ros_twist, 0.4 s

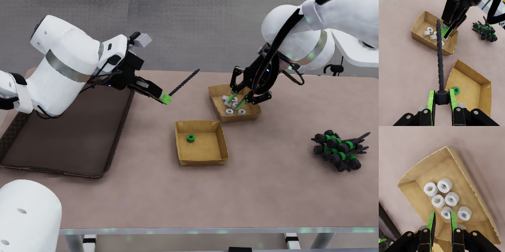R 576 -44 41, -3 50 -86, -37 -81 -46, 28. L 515 169 97, 7 -80 -60, -78 -42 47, 25. Camera -256 197 709, 73 -10 -67, -7 -99 8

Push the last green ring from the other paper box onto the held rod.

right_twist: {linear: {x: -0.048, y: 0.056, z: 0.062}, angular: {x: -0.22, y: -0.50, z: 0.35}}
right_gripper: {position: 0.028}
left_twist: {linear: {x: 0.000, y: 0.000, z: 0.000}, angular: {x: 0.00, y: 0.00, z: 0.00}}
left_gripper: {position: 0.000}
